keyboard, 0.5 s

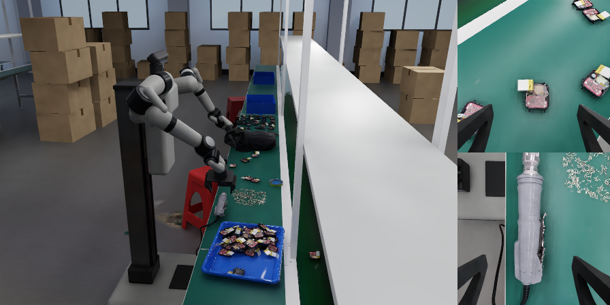R -31 717 1506, 2 93 38, 100 1 -9, 79. L 66 735 2136, 47 56 -68, -82 -1 -57, 79. Camera 819, 0 34 94, 100 0 0

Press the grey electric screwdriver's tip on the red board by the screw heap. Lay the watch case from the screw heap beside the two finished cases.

R> r1 s1 z2 L> w1
